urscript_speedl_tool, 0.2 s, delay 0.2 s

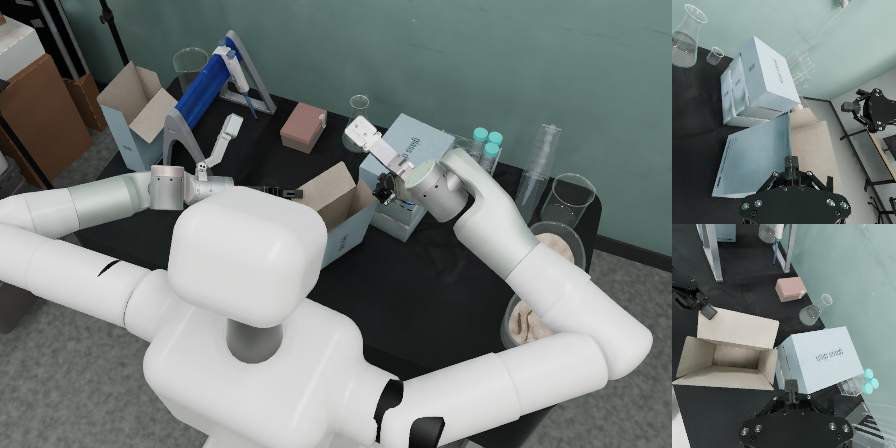R 93 943 726, -24 72 65, 68 -35 64, 0. L -76 1009 738, 91 34 21, 40 -74 -55, 1. Camera 1255, 0 83 55, 100 0 0

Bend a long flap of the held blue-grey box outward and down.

speedl(in_tool([0.037, -0.069, 0.011, 0.22, -0.18, 0.28]), a=5) # right
rq_move(255) # right
speedl(in_tool([-0.018, 0.007, 0.066, -0.05, -0.11, 0.06]), a=5) # left
rq_move(255) # left
